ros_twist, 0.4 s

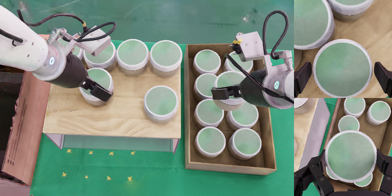R 570 -167 258, 41 12 -90, 28 -96 0, 84. L 582 169 228, 26 -22 -94, -64 -77 0, 96. Camera 235 28 969, 39 1 -92, 4 -100 0

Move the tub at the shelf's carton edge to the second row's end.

right_twist: {linear: {x: 0.000, y: 0.000, z: 0.000}, angular: {x: 0.00, y: 0.00, z: 0.00}}
right_gripper: {position: 0.070}
left_twist: {linear: {x: -0.028, y: -0.021, z: 0.083}, angular: {x: -0.02, y: -0.02, z: -0.01}}
left_gripper: {position: 0.096}
